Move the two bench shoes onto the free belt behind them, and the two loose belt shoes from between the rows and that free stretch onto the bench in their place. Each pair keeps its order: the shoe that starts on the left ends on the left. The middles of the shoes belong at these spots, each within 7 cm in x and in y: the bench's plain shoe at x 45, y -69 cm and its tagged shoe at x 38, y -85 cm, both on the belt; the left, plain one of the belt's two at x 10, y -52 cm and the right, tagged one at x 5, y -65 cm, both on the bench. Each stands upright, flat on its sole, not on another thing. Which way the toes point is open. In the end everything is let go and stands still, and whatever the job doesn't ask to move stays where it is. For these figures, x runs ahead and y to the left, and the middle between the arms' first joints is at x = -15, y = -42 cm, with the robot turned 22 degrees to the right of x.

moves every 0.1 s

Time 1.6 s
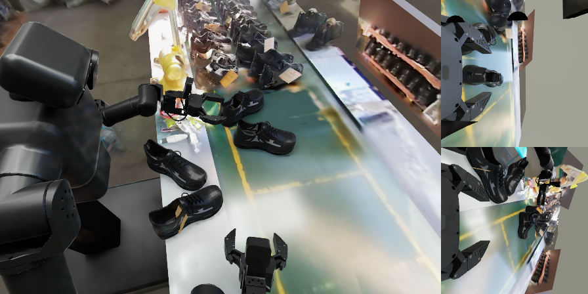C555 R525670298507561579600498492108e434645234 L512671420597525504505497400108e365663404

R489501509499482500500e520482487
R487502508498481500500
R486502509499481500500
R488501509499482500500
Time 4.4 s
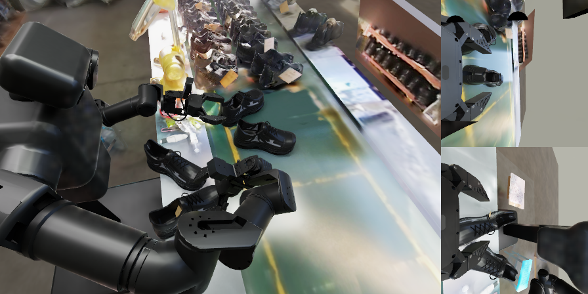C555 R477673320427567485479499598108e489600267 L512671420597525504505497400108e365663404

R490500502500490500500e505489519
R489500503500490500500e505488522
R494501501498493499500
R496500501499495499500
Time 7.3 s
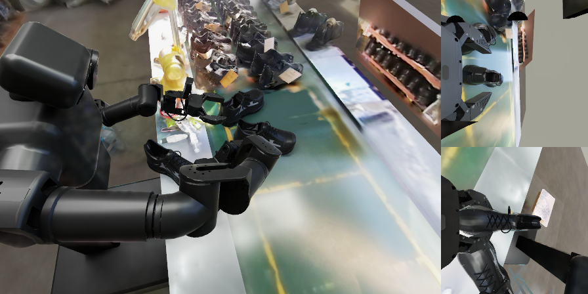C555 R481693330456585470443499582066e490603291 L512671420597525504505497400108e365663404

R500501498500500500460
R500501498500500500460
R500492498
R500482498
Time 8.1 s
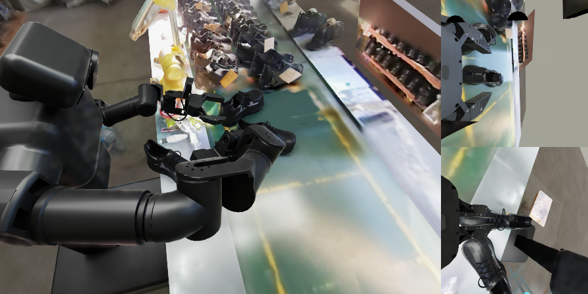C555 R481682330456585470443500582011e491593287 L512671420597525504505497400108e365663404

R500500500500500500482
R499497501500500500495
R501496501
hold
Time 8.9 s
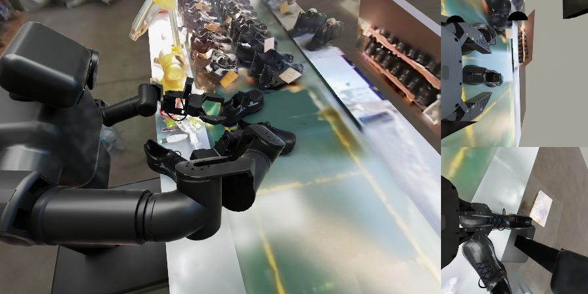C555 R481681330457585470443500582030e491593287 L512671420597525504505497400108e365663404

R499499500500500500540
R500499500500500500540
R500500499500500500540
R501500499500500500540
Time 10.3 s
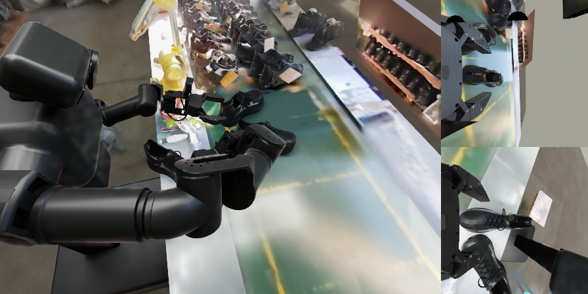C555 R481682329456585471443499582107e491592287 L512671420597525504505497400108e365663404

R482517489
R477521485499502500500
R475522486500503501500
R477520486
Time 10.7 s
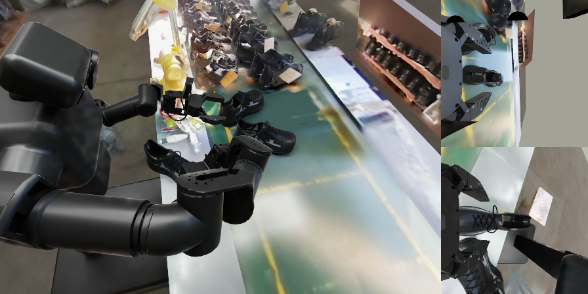C555 R473690324456585472446500584107e492593280 L512671420597525504505497400108e365663404

R478518487500502501500
R487510494500501500460e498510487
R495503498500500500460e499507493
R498500502500500501460
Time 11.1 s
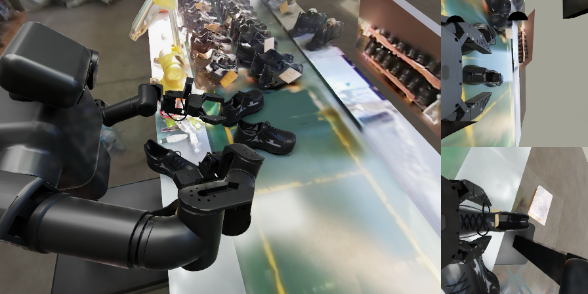C555 R468694321455585472447500585080e491596276 L512671420597525504505497400108e365663404

R499500501500500501460
R500501499500500500460
R500501499500500500460
R500501499500500500460
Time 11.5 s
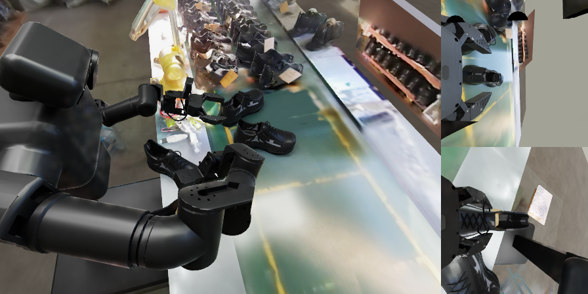C555 R468693321455585472447499585073e491596276 L512671420597525504505497400108e365663404

R499491499
R499482499
R501470501
R502464501
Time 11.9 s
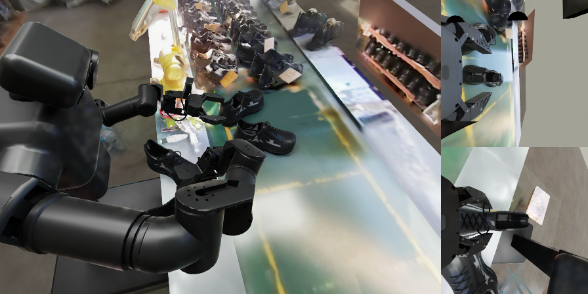C555 R468685321454584472447499585073e491591274 L512671420597525504505497400108e365663404

R502477501
R501492500
hold
hold
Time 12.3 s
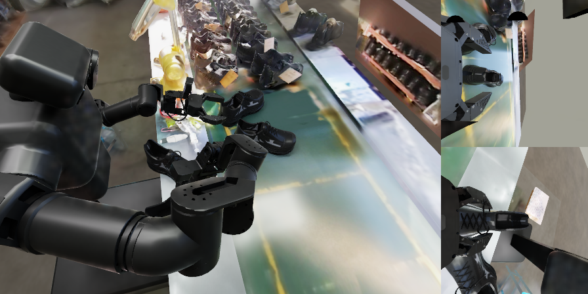C555 R468681321455585472447499585073e491588273 L512671420597525504505497400108e365663404

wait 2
R508500501500505500490
R515501501500510500490
R523502500500516499490
R525502500500518500490
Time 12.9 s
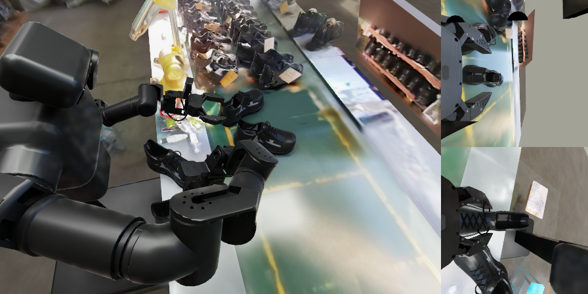C555 R475682322451585480461499592073e491588270 L512671420597525504505497400108e365663404

R527502500500518500490
R527502501500519500490
R527502501500519500490
R527503501500519500490
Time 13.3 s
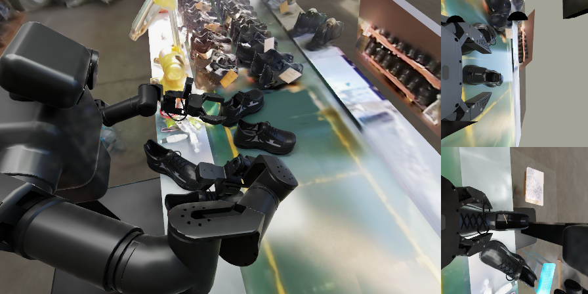C555 R486682322448585493487500599073e490589265 L512671420597525504505497400108e365663404

R527503501500519500490e496510487
R527503500500518501490e496510487
R526501502501518501490
R527501502500519500490
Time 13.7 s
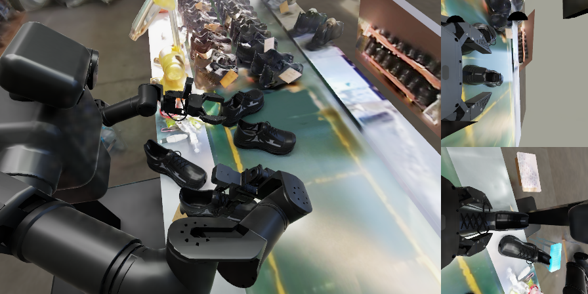C555 R497683323447585507513500599073e489592260 L512671420597525504505497400108e365663404

R528501502500519500490
R528502501500518500490
R528502501500518500490
R528501502501519500490
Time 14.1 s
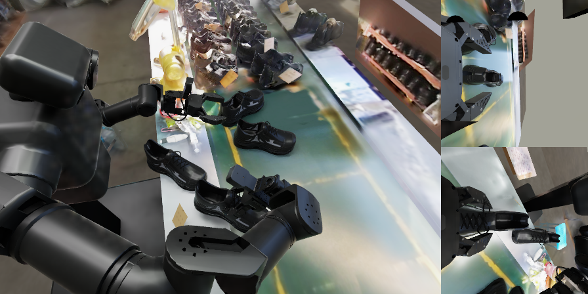C555 R508684323451585520539500592073e488592257 L512671420597525504505497400108e365663404

R528501502501519500490e496505489
R527501501500518500490
R527501502501518500490
R528500503501518499490
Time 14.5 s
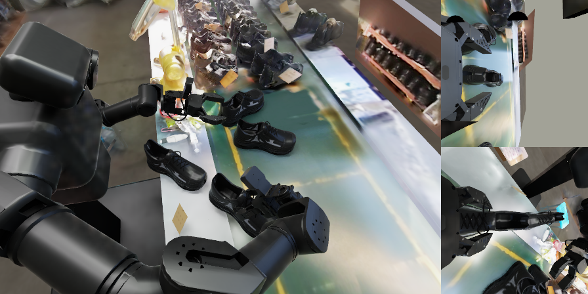C555 R520685324459585533562500578073e487594254 L512671420597525504505497400108e365663404

R528501501500519500490
R528499502500518500490
R529499502501518499490
R529498502501518499490e497504494
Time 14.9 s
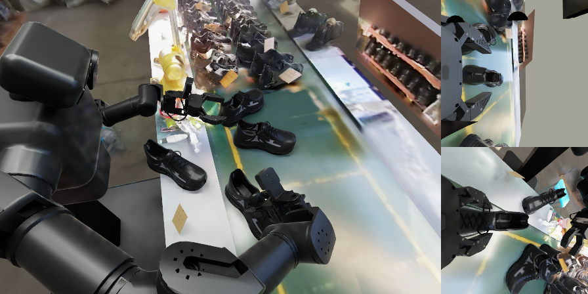C555 R531685324469585542581500559073e486593253 L512671420597525504505497400108e365663404

R528499501500518500490
R527499504501518500490
R527500503501518500490
R528500502501518500490
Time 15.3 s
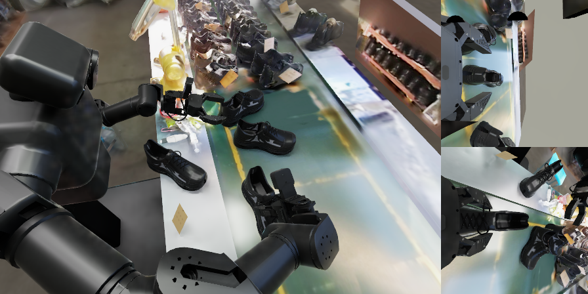C555 R543686324481585549594500535073e485594252 L512671420597525504505497400108e365663404

R528500502501518500490
R528500502500518500490
R527499503500517500490
R528499504501517499490
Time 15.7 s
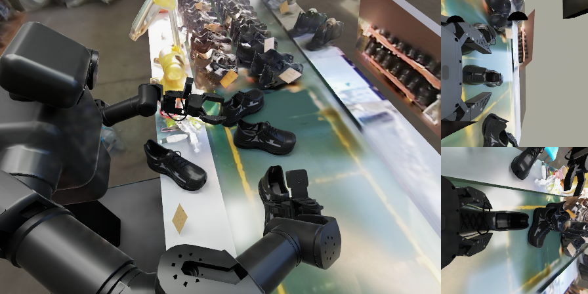C555 R554687324495585552600500509073e486594253 L512671420597525504505497400108e365663404

R529499504501518499490
R527500503500518500490
R527499503500517500490e502508508
R528499503501517500490e503510509
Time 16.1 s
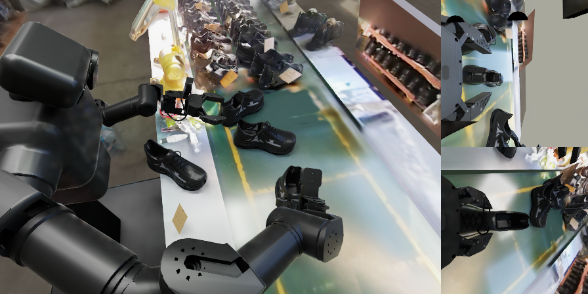C555 R566687324509585551599500483073e487596256 L512671420597525504505497400108e365663404

R529503504502518499490
R528508504501518499490
R520519504500514500490
R514527504500509500490
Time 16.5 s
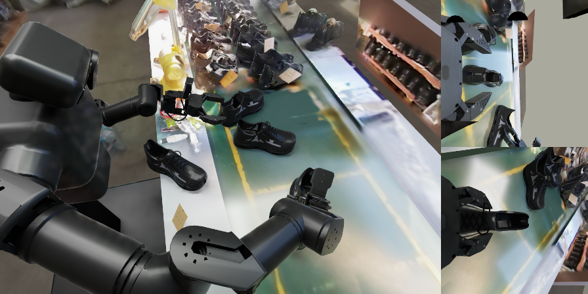C555 R576692325521585548592499461073e488600262 L512671420597525504505497400108e365663404

R506529502500504501490
R502526501
R501515501
R500506501
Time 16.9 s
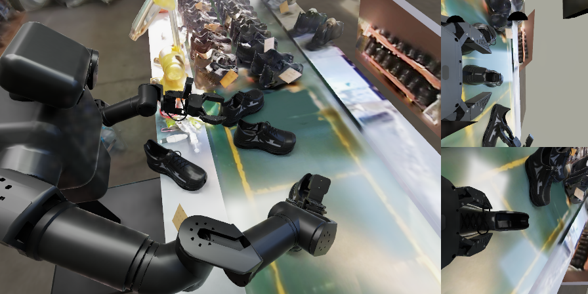C555 R577701325522585548591500459073e488606268 L512671420597525504505497400108e365663404

R501500502501500499526
R501499502501500499526
R500499502500500500523
R500500500500500500511
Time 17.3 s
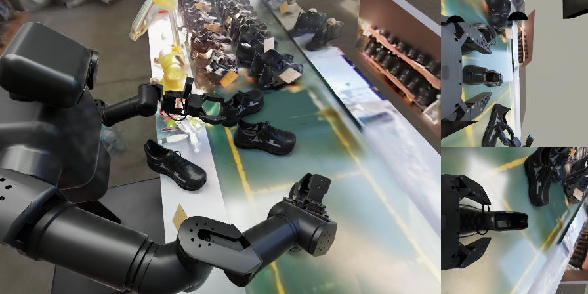C555 R577700325522585548591499459096e488605266 L512671420597525504505497400108e365663404

R498485497500500500505
R496470493
R498453489500500499509
R496445488500500499509e493476469
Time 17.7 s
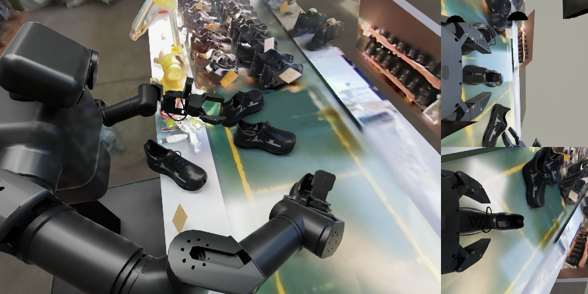C555 R575688322522585547591499459102e488599259 L512671420597525504505497400108e365663404

R499464493501500499507e495488481
R501485501
R498502501
R499502500
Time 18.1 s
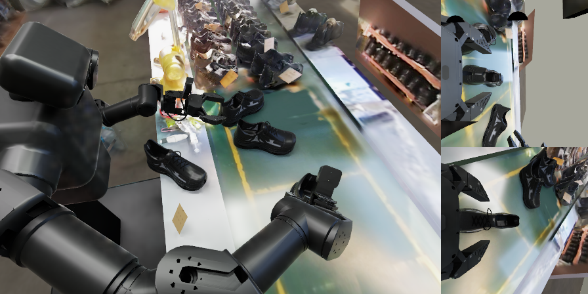C555 R575681321523584549591499459107e487596255 L512671420597525504505497400108e365663404

R499502499
R499502499
R499502499
R500502499
R500502499
R500502499
R499502500
R499502500
R499502500
R494502508500497501500e501500502
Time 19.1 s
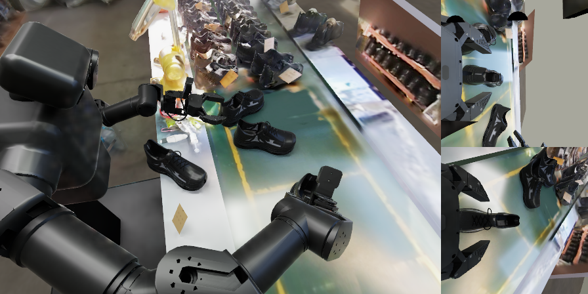C555 R575681321522584549591500459107e487596255 L512671420597525504505497400108e365663404

R479502530500489500500e502500504
R457500559501479499500e503499507
R431498582502469500500e504499510
R405497590503461500500e504499512
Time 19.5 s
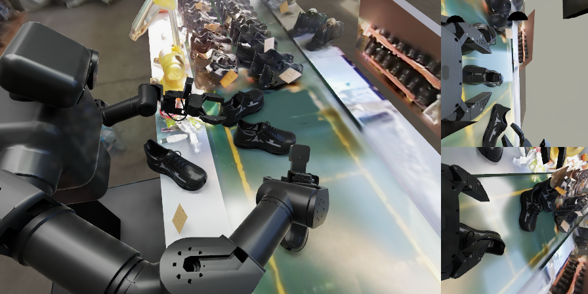C555 R553681346504583555600500493107e488596258 L512671420597525504505497400108e365663404

R382496588504456501500e504498513
R363495574504454502500e505498514
R353492555504453502500e504497514
R353490532504454502500e504497514
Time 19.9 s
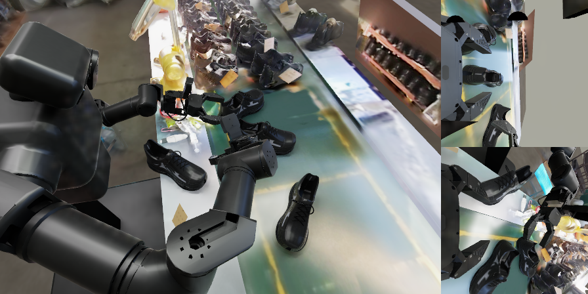C555 R497679373466580550583500556107e489595263 L512671420597525504505497400108e365663404

R364489512503458503500e503498513
R386489496503464503500e503498511
R415491490503473502500e502498508
R450495490501484501500e501499505
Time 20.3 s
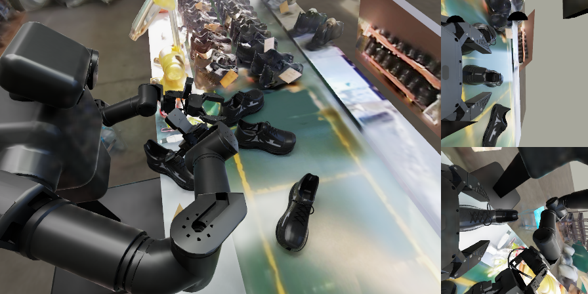C555 R455675372444577532550500587107e490594267 L512671420597525504505497400108e365663404

R480497496500494500500e501499502
R496499500
hold
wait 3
R500512501
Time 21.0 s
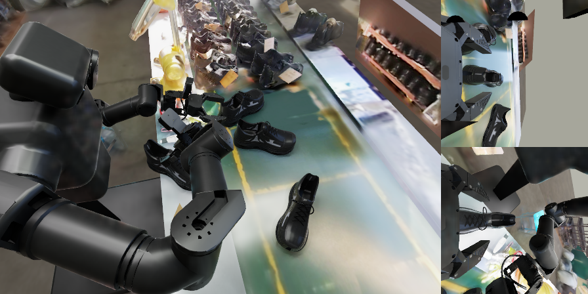C555 R452675371444577531547499588107e490595268 L512671420597525504505497400108e365663404

R498525501
R494535498500499501500
R493538498
R494536499
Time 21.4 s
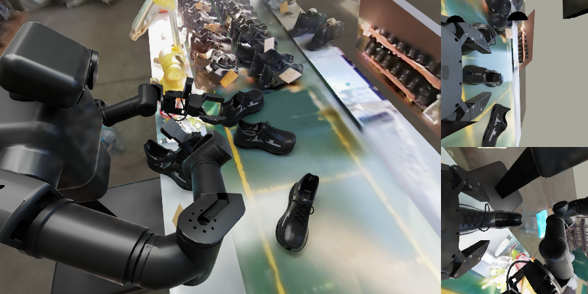C555 R451688372444577531546498589107e490601270 L512671420597525504505497400108e365663404

R494532499
R496518499499499501460
R497507498499500501460
R499501499500500500460
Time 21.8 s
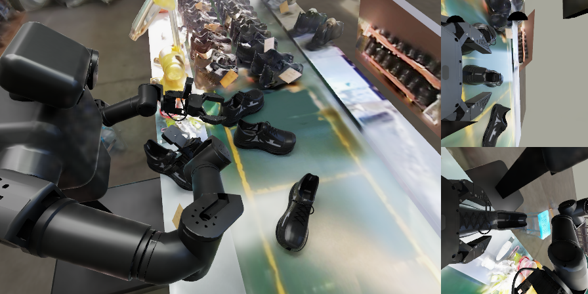C555 R450694372443577530546499589081e489605272 L512671420597525504505497400108e365663404

R499501499500500500460
R501502499500500500460
R501502499500500500460
R501502499500500500460
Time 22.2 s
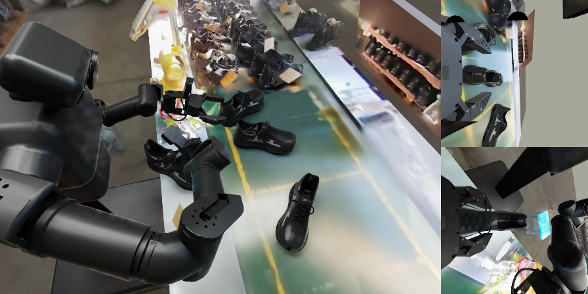C555 R450694371443577530546499589074e489605272 L512671420597525504505497400108e365663404

R500492499
R500482499
R500469501
R501461503
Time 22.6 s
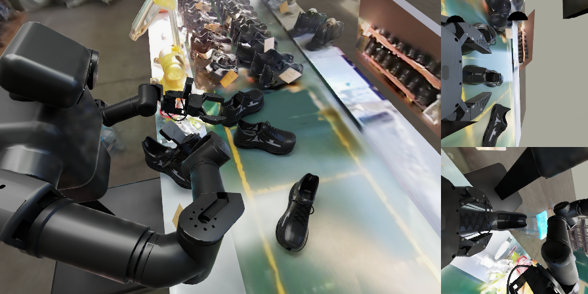C555 R450686371443577529546500589074e490601270 L512671420597525504505497400108e365663404

R502474502
R502490502
hold
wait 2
R510500499500506501490
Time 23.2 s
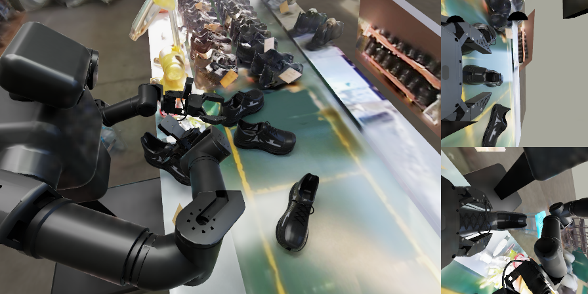C555 R451682371444577531547500588074e490598269 L512671420597525504505497400108e365663404

R520500499500511501490
R531501499500515500490
R534500500500517500490
R536501499500519500490
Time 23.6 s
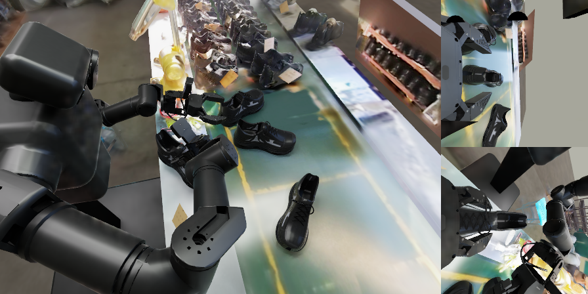C555 R464683371452577542566500575074e489598262 L512671420597525504505497400108e365663404

R536500498501519500490
R536500498501518500490
R536501498500518500490
R537501499500518500490
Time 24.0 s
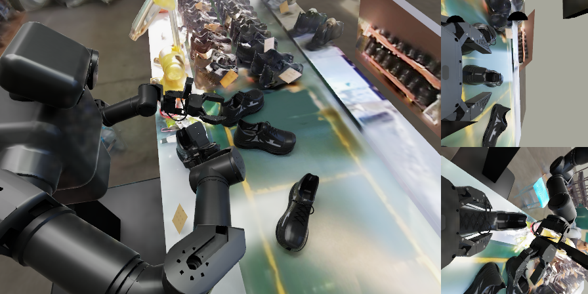C555 R478683370465577553583500555074e487599256 L512671420597525504505497400108e365663404

R537500499500518500490
R537500499500519500490
R537500499501519500490
R537501498501518500490
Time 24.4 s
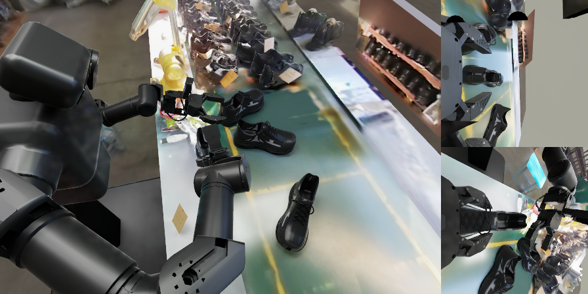C555 R494684370480577561595500531074e485599253 L512671420597525504505497400108e365663404

R538501498500518500490
R538500498500518500490
R538500499501518500490
R538501499501519500490
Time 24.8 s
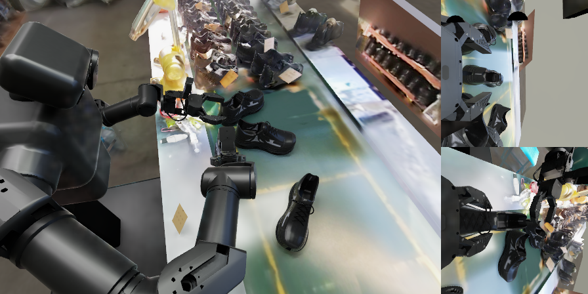C555 R509685369497577564600500504074e485601252 L512671420597525504505497400108e365663404

R537501498500519500490
R536500499500518500490
R537499500501518500490
R537500500501518499490
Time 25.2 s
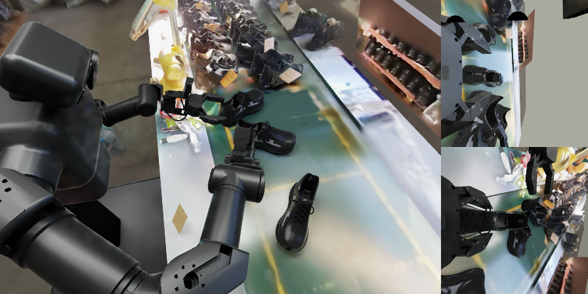C555 R524686368515577562597500477074e485603254 L512671420597525504505497400108e365663404

R537500499500518499490
R536500500500518500490
R537499500501518500490
R537500500501518500490
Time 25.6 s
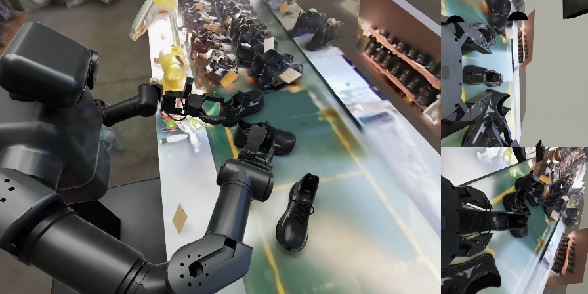C555 R539687367531577555588500452074e486606259 L512671420597525504505497400108e365663404

R538500500501518500490
R538499501501518499490
R538499500501518499490
R537503500501518500490
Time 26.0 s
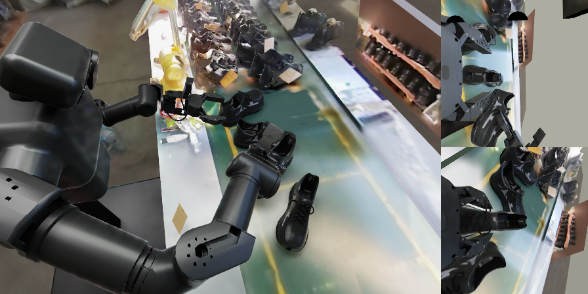C555 R555688366545577545572499430074e487609267 L512671420597525504505497400108e365663404

R537506500501518500490
R523505501501511500490
R513514501501506500490
R513525500500506499490
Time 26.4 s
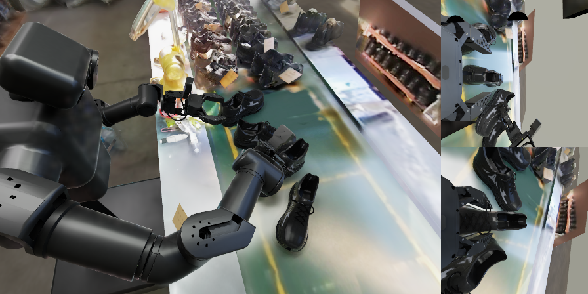C555 R564692366551576539560500420074e487613274 L512671420597525504505497400108e365663404

R508530499500504500490
R501528500
R501515499
R500506500
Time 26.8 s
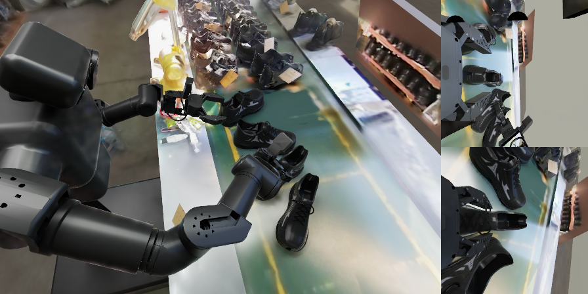C555 R565701366552577538559500419074e486617278 L512671420597525504505497400108e365663404

R501500501500500499526
R500500501500500499526
R500500500500500500523
R499501499499500500512
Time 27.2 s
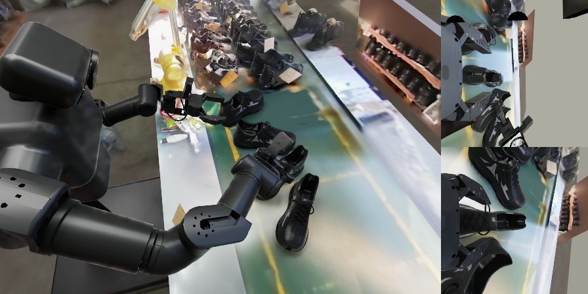C555 R565700366552576538558500419097e486616277 L512671420597525504505497400108e365663404

R496486496
R492470494
R491453492501500500508
R488446490501500500508
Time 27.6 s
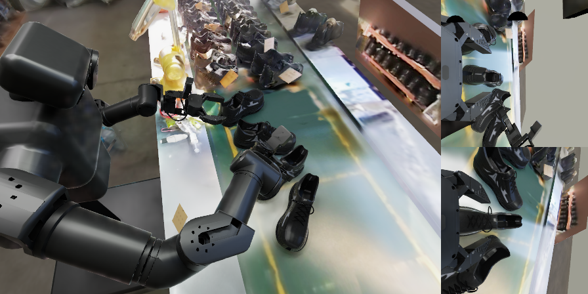C555 R561688363552577537558500419102e487612271 L512671420597525504505497400108e365663404

R494464494500500499507
R499487499
R498502499
R499502499
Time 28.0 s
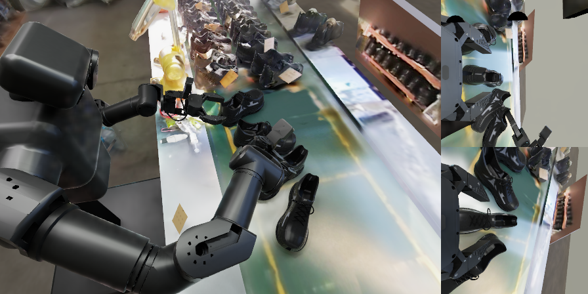C555 R560681363553576537558500419107e488608267 L512671420597525504505497400108e365663404

R499503499
R499503499
R499502499
R499502499
R499503499
R499503499
R499502499
R499502499
R499503499
R504500491e500497494
R517492467498500498500e499487480
R533480434497501496500e496474462
R542470406496502495500e489464448
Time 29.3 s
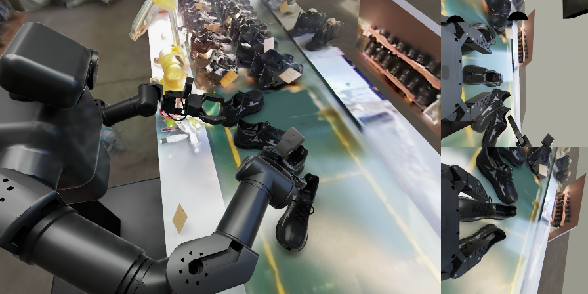C555 R568676346554576537559497419107e486602257 L512671420597525504505497400108e365663404

R539464388497503496500e480461440
R528462381498505498500e471463438
R515465385500506500500e464470442
R502472403503506501500e462478451
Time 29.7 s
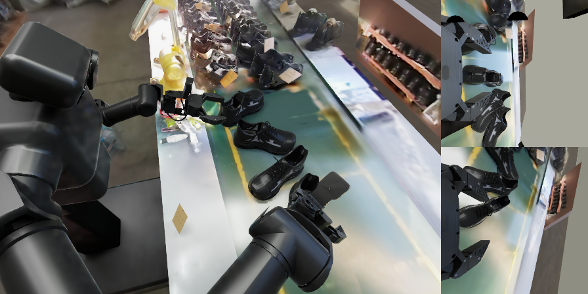C555 R578662302557575534554497416107e476589235 L512671420597525504505497400108e365663404

R495481425504505501500e466487462
R493490455503503501500e477494477
R496496481e490498491
R498501497
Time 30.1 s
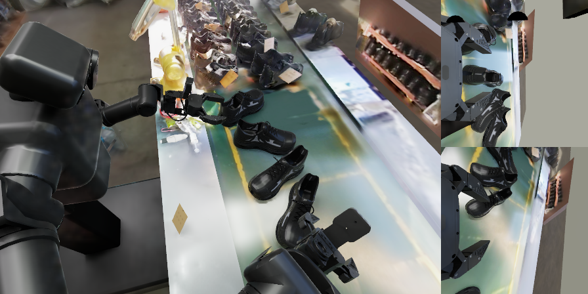C555 R576657287558574534551500414107e467586226 L512671420597525504505497400108e365663404

R499502500
R499503499
R499503499
R499503499
R499502499
R499502499
R499502499
R499502499
R499502499
R499502499
R499502499
hold
L505502498500501501500e505501502
L517508493499504504500e519505509
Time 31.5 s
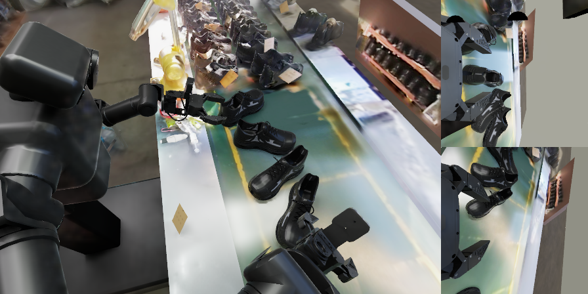C555 R576658287558574534551500414107e467586226 L514672420596527503504497400108e368664405

L532514486499507507500e537508517
L543515483499509509500e552507523
L548514483500510511500e562502527
L547510490502510513500e567496530
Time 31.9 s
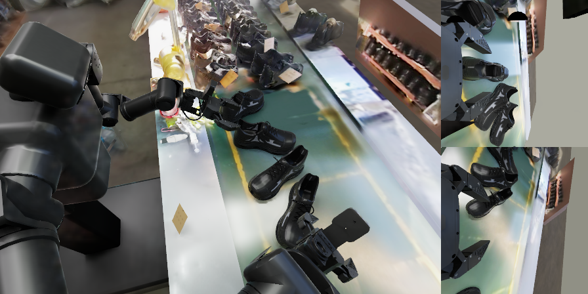C555 R576658287558574534551500414107e467586226 L530680414590542491492495400108e387665414

L542505497504508513500e565489529
L534499505505506511500e556485526
L525496508504504509500e543484520
L515496507502502506500e527488513
